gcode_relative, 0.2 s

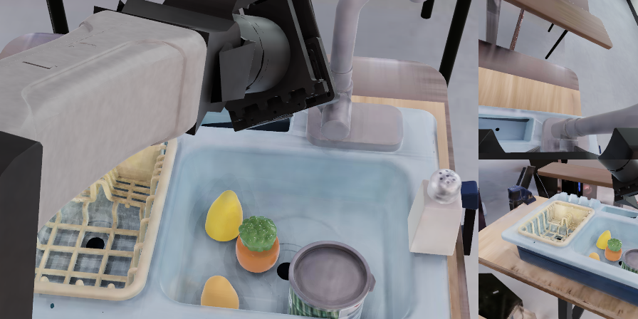R 475 -159 137, 74 -31 -60, 2 -88 48, 41. Camera -9 -156 603, 66 8 -75, 12 -99 0

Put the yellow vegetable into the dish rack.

G91 G1 X-26.0 Y19.0 Z-4.1 A6.7 B7.6 C-1.8 S40.8
